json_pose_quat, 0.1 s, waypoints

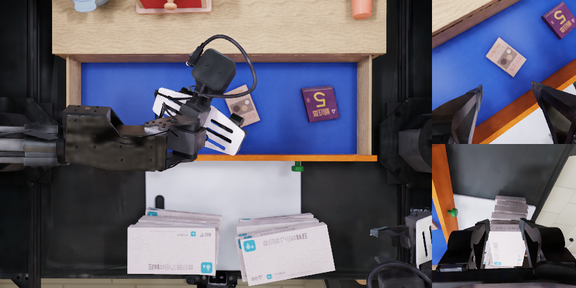R -180 -284 189, -3 32 -95, -99 -17 -2, 35. L 54 -1 171, 30 -36 -88, -48 -86 19, 60. Camera 1 -3 755, -1 1 -100, 0 -100 -1
{"right": {"position": [-0.180, -0.284, 0.189], "rotation": [0.115, -0.756, 0.634, 0.119], "gripper": 0.035}, "left": {"position": [0.054, -0.001, 0.171], "rotation": [0.148, 0.944, -0.222, 0.192], "gripper": 0.060}}

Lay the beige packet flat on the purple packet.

{"right": {"position": [-0.184, -0.285, 0.196], "rotation": [0.114, -0.757, 0.630, 0.129], "gripper": 0.034}, "left": {"position": [0.062, -0.012, 0.171], "rotation": [0.102, 0.961, -0.145, 0.210]}}
